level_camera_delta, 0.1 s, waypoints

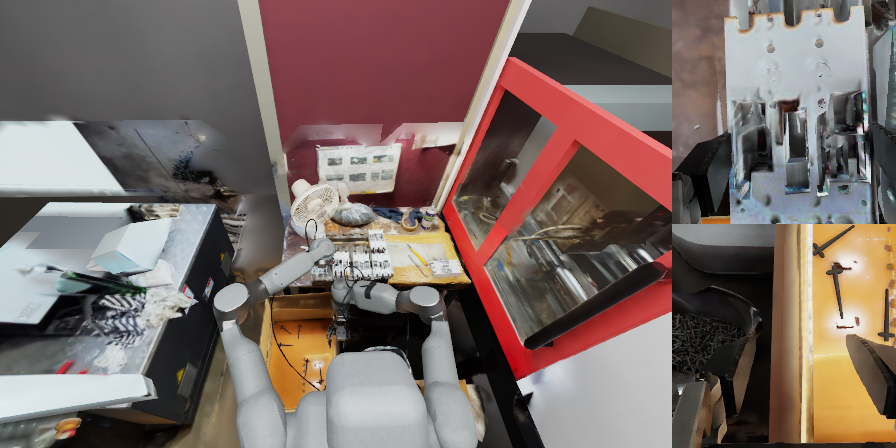R 15 1260 391, -9 89 -45, -99 -12 -2, 61. L -67 1065 709, -8 92 38, 100 6 6, 76. Camera 1164, 1 74 67, 100 -1 0

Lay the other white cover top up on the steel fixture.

R500500501500500500499 L501521501499500500513
